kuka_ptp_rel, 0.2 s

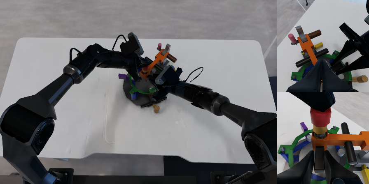R joints 26 103 -49 -55 -24 37, 373 -40 123, 55 66 -52, 78 -62 3, 15. L joints -25 108 -83 -54 41 76, 401 -5 192, 30 -71 -63, -92 -38 0, 0. Camera 2 1 852, 40 2 -92, 2 -100 -1

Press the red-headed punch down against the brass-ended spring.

R: PTP_REL {A1 1.30, A2 -0.62, A3 0.76, A4 6.39, A5 0.83, A6 -5.10}
R: GRIP(0.0)
